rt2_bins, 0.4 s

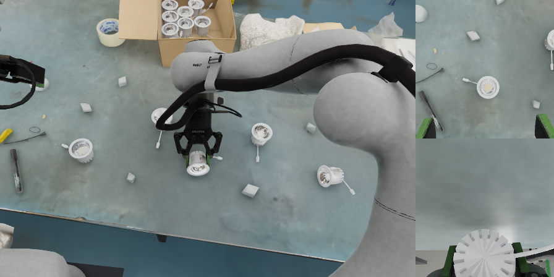R 376 8 38, -71 -9 -70, 14 -99 -1, 49. L 347 361 386, 46 0 -89, 3 -100 1, 85. Camera 4 0 848, 49 -1 -87, 9 -99 7

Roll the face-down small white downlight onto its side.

0 127 129 128 127 128 129 230 128 128 128 128 128 128 0
